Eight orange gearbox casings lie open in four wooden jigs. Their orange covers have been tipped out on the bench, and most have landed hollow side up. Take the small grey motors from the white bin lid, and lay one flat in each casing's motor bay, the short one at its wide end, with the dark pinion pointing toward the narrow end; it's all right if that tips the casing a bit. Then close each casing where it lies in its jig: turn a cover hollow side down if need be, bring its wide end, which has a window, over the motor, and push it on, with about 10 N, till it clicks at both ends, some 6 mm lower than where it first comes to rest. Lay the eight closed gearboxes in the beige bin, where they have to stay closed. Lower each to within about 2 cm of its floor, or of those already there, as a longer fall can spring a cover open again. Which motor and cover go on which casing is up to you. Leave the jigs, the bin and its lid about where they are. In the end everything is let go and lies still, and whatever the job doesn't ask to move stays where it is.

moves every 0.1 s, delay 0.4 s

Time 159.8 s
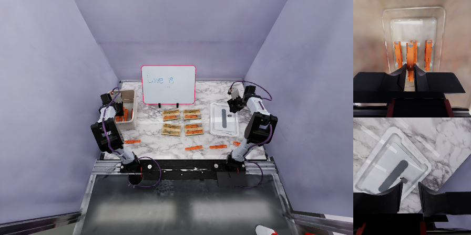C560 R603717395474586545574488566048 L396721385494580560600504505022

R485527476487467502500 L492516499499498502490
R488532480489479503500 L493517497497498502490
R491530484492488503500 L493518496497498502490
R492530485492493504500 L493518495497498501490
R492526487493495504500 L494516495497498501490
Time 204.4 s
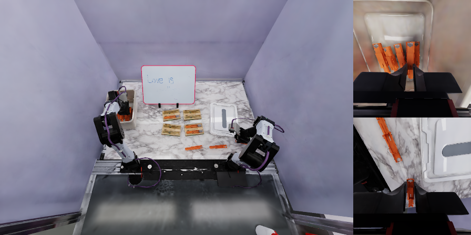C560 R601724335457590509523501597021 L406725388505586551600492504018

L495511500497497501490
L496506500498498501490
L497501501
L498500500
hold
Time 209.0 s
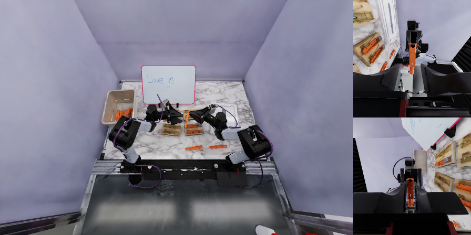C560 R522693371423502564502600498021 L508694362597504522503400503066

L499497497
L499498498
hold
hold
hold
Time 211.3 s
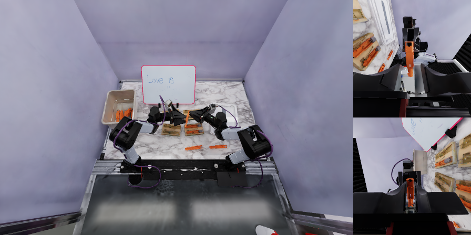C560 R522693371423502564502600499021 L513692359598500522501400498066

hold
hold
hold
L500500499499500500462
L500500500499500500463
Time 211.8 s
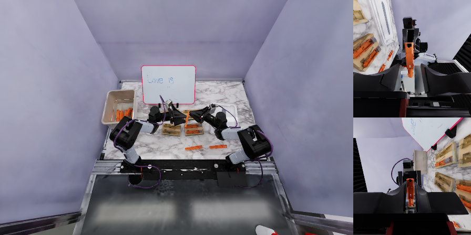C560 R522693371423502564502600499021 L513692360597500522500400497066

L500500500499500500472
hold
hold
hold
hold
L500500500500500500483
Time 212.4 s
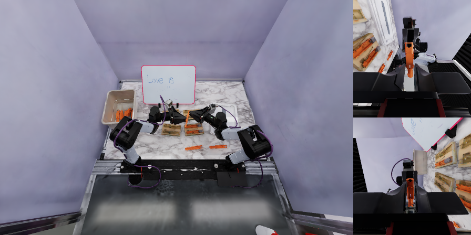C560 R522693371423502564502600499021 L513692359598500522500400498030

L499500500500500500483
L499500500500500500475
R501503500 L500499499501501499482
R501502500499500500524 L500499499501501500482
R501502500499500500524 L500499499501501500483
R506502499499500500522 L495499501
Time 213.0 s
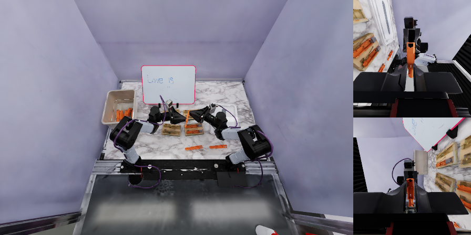C560 R522693371423502564501600499021 L513692360597500522501400499018

R510501498 L491500502
R523504492496502498500 L483505507507505506490
R535507487494504496500 L477509511513510511490
R539514480488508491508 L477512513517513515490
R536523477483509488508 L481515508517515517490
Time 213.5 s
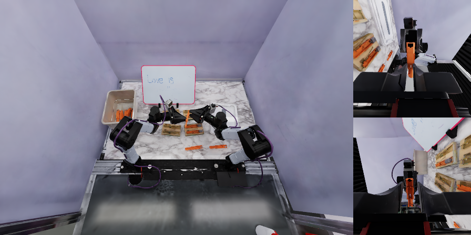C560 R522693371423502564502600499044 L513692360597500522500400499018

R531534476478511485506 L486520500515516518490
R531546477473512483500 L487522496514517519490
R536557478467517480500 L486523497514517519490
R540561477464520477500 L484524498514517519490
R542557475463522475500 L482528498514518521490
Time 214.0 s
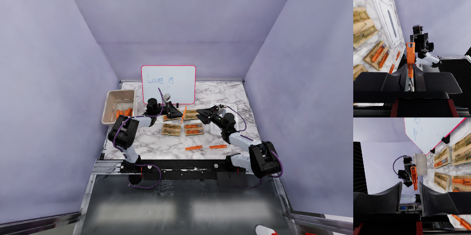C560 R533687367428505569506600499051 L507693367598508516511402481018

R545550474464523474500 L481535497513518523490
R552552469461526471500 L479537497515520525490
R558558460457528468500 L476538498518520528490
R566561452453532464500 L473540502524524534490
R573560446450536461500 L470543504529528539490
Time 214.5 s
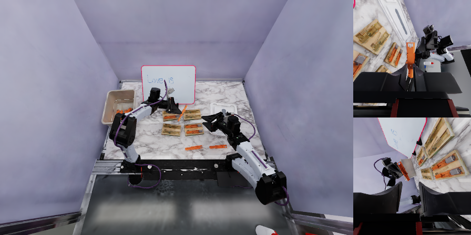C560 R544695358444537575522593470051 L506694373596527504526415455018

R569553449455534464500 L468544507532531542490
R564546453461530467500 L467545505533533545490
R557536458469526471500 L466545504530530543490
R550526463474523475500 L465543507528528540490
R545521467477521477500 L469540507520521530490
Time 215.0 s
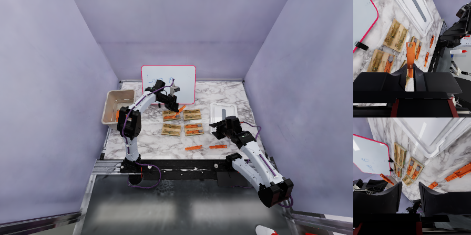C560 R560707347485579560534561428051 L501703382582558499537447423018

R543522469478520477500 L473540506514515523490
R541525470480518478500 L479539500506509515490
R540526471481517479500 L484537497501506510490
R535530475485514483500 L491527495499504505490
R531534477488511486500 L494520494498503503490
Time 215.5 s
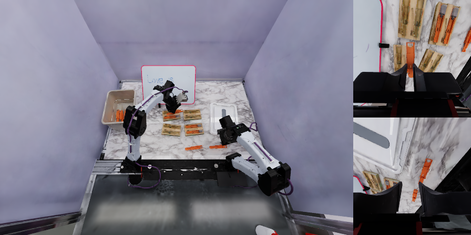C560 R575719335521594527525521406051 L495714386551586507521495402018

R524532481491507489500 L495515492497502503490
R518528488495505492500 L495512491496502503490
R515521491497504493500 L494512490496502503490
R514516491497503493500 L495512489495502503490
R514510490497503493500 L495512489495502503490
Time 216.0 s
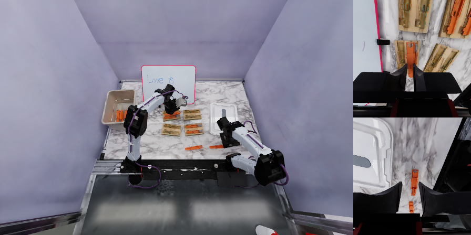C560 R582728330537593508514503401051 L491722388544589510517503401018

R514508488496503493500 L495511489495501502490
R515507486495503493500 L495509489495501502490
R515507485494503493500 L496505491496501501490
R515507485494503493500 L498501495
R513506486494502493500 L500499498
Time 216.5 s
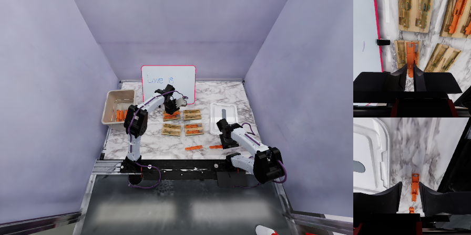C560 R583733331537592509513504401051 L491723388543590510516503401018

R509503489495502495500
R506501493497501497500
R503500495 L501499501
R501500496 L502498501
R500500498 L502498501
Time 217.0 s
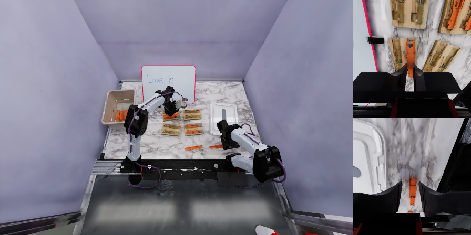C560 R586735329542591506511501401051 L490725386541591506515500401018

L502498501
L502498501
L501498501
L501499501
L501499501
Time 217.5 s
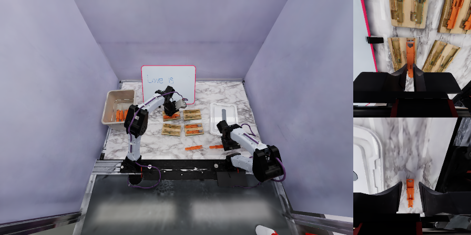C560 R587735327544590503510499401051 L489725385541591506515499401018

L501499501
L501499501
L501499502
L501499502
L501499502
L500499502
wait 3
L501500501
hold
L501502500501499499490
L501504501
L501504500501498499490
L500505498
L499506495
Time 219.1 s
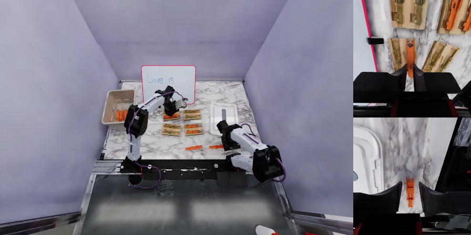C560 R587735327544590503510499401051 L490725386542591505515499401018

L497506494
L497505494
L497505494
L497503495
L498500497
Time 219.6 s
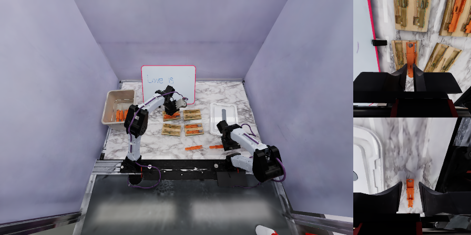C560 R587735327544590503510499401051 L491725387544590508515502401018

L499498499
L500496501
L500496501
L500496501
L500496501
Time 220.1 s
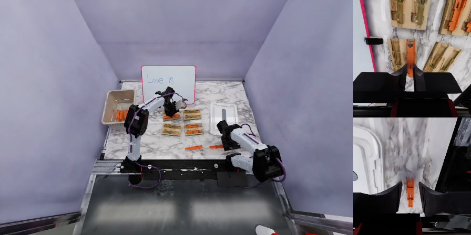C560 R587735327544590503510499401051 L490727386543590506516499401018

L500496501
L500497500
L500497501
L500497501
L500498500
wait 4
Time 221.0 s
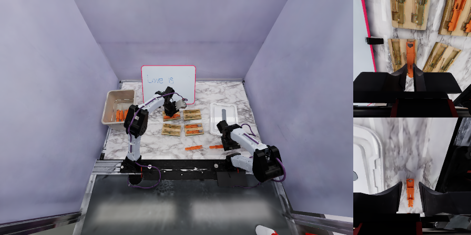C560 R587735327543590503510499401051 L490727386543590507516500401018

hold
R500500500500500500480 L500501500
R500500500500500500480 L500502500
R500499500500500500469 L500504499
R500499500500500500482 L500506499
R500499500500500500472 L500508499
R500500500500500500479 L500508500
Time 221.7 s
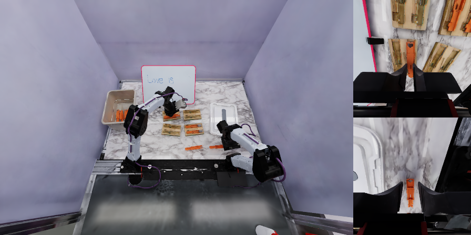C560 R587735327543590503510499401046 L490726386543590507516500401018

R500494500500500500479 L500510499499501501490
R500489500500500500479 L498513497
R500477500 L496516495497500502490
R500466500 L495520493496500503490
R499465501 L493523491495500504490
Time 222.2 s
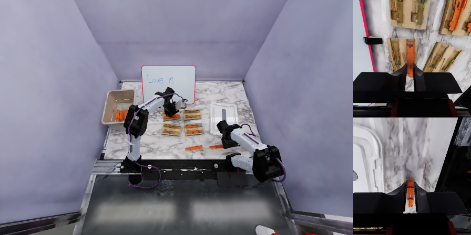C560 R587735327543590503510499401021 L490728385543590507516500401018

R500470498 L492526489494500505490
R501482494497500499490 L491528489493500506490
R502489495497500499490 L490527489493500506490
R501492497 L491525489493500506490
R500493500 L491525489493500506490
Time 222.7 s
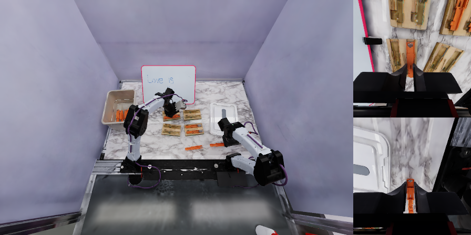C560 R586728329543590506510502401021 L490729385543590508516501401018

R499493501 L491525489493500506490
R499493502 L491525489493500506490
R499494502 L491525489493500506490
R500496501 L491525489493500506490
L491525489493500506490
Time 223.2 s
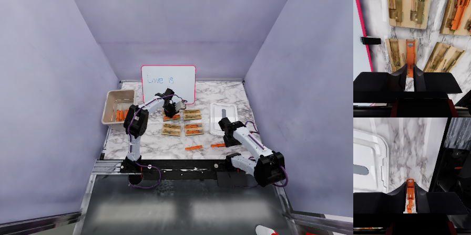C560 R587725327543590503510499401021 L490730385543590508516500401018

L491525489493500506490
L491525489493500506490
L491525489493500506490
L491525489493500506490
L493520491494500505490
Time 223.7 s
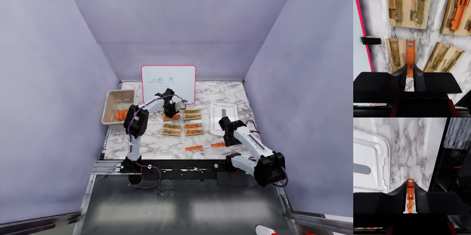C560 R587724327543590503510499401021 L490730385543590508516500401018

L495515494496500504490
L498509497497500502490
L500503500499500501490
L502498502500501500490
L504494504501501499490
L504492504
L504490504
L504483504
L504477504
L504467504
L503459504
L494451504502497499490
L485446503502493499490
L463443502502484500490
L445439504503476501490
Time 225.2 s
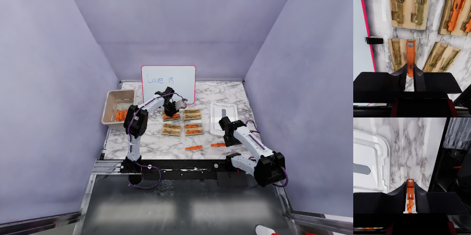C560 R587724327543590503510499401021 L490726386543590507516500401018

L428439507503469503490
L421440507504465504490
L421443506503464505490
L422446504502464505490
L421448503502463505490
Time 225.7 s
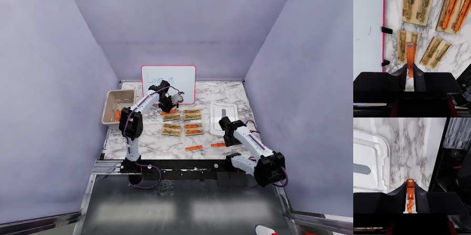C560 R587724327543590503510499401021 L481710386542590513529501404018

L419452502502463505490
L416463500502462505490
L414471499502461505490
L411483499503459505490
L410489501504458505490
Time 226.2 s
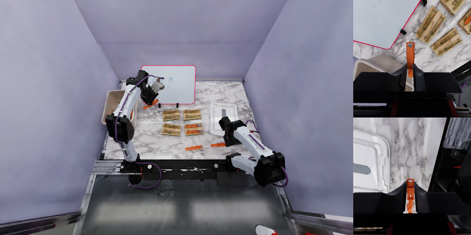C560 R587724327543590503510499401021 L455693389529591530563505423018

L410493503505458506490
L411496507506459506490
L422510510506465506490
L432526513506471506490
L451551511505481505490
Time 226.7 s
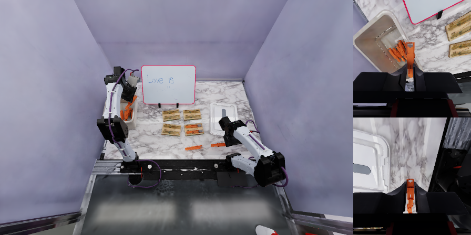C560 R587724327543590503510499401021 L419686388505592539594509466018

L465569509504489504490
L473572510505494504490
L475562515509496505490
L475542521512497506490
L477533522511498506490
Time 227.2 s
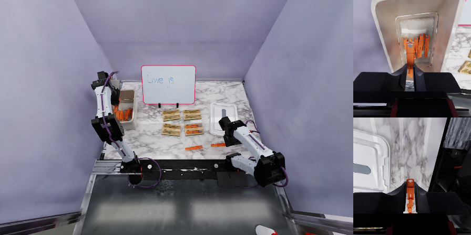C560 R587724327543590504510499401021 L395697386487592537599513502018

L480519521510499506490
L484514518507499505490
L487508513505500504490
L488503511504500503490
L489502508503500503490
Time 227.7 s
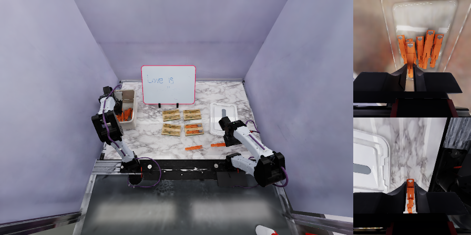C560 R587724327543590504510499401021 L391721384486592537599513506018

L490502506502500503490
L491503505
L491503505
L492502504
L494502502
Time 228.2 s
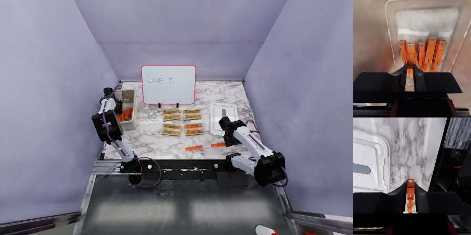C560 R587724327543590504510499401021 L390723387484590541599514507018

L496500502
hold
hold
hold
hold
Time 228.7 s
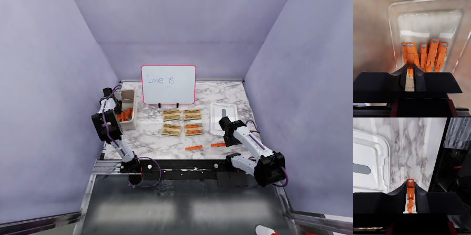C560 R587724327543590504510499401021 L388724388483589542599516507018

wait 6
R493497505504497503490 L501499500500499499514
R486494511508494507490 L501499500500499499513
R470485523518486516490 L501494500500499499512
R454478534526479524490 L502488499
R440472543533472530490 L505468500
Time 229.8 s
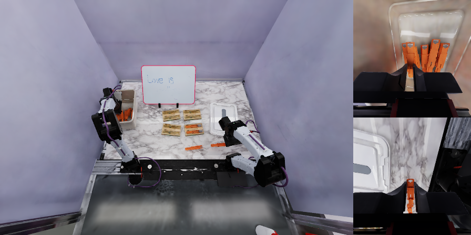C560 R587724327543590504510499401021 L388724388482589542598516507018

R432468548537468533490 L508451500
R427468551539465535490 L514430500
R424471551539463535490 L520419497
R428472548538465533490 L537426489502500493500
R432466547538467531490 L550437482504500487500
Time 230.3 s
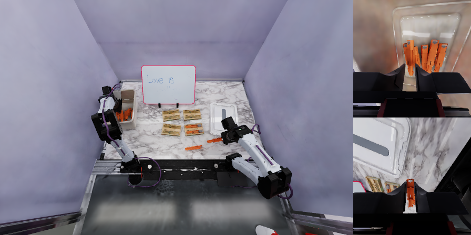C560 R576716336520591535523530408021 L387719389482589542598516507030

R437463543537470529490 L569462471508499477500
R441460540536472528490 L584476470514499469500
R447460535534474526490 L596485471520499463500
R452458530534476524490 L602488476524499460500
R455456526534478523490 L602487486525500458537
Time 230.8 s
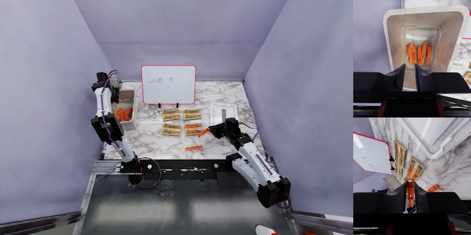C560 R554709351470568567530573439021 L394693391484587547599513508030

R457453523534480523490 L601486491524501456537
R456454520532481523490 L600488493516506453527
R454455516531481522490 L599491491508512451500
R457458508527485518490 L600492489500518449500
R463457504524489515490 L601495484494523449500
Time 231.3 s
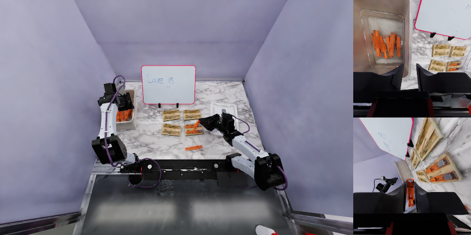C560 R539705365441539570521592467021 L426690378514576563596474510052

R474455501520493512490 L600495479491526449500
R484460500517495509490 L597494476490527450500
R492472499511497507490 L583493477491524456500
R495481498508497505490 L570488479494521461500
R495485497507497504490 L559482483497519466500
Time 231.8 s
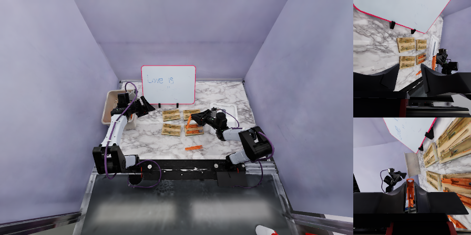C560 R525702371426515565508599486021 L460692373558555560569428499067

R495486497506497504490 L555481483499518468500
R495487497506497503490 L554483480499517471500
R495488497505498503490 L554484477499516473500
R496490498504498502490 L546482477501512479500
R497493498503499502490 L538480479504508485500
